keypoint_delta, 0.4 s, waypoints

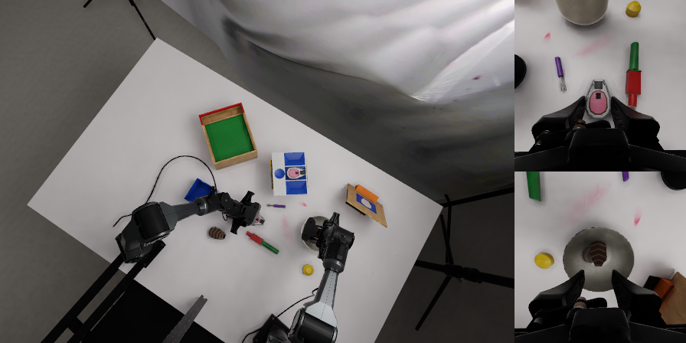R 244 1098 -21, 0 100 0, 38 0 92, 46. L -10 1161 44, 55 80 -24, -40 0 -92, 42. Camera 1187, 0 98 19, 100 0 0

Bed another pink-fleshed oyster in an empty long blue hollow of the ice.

R500500500498500496502500504 L507428504518501544484501468
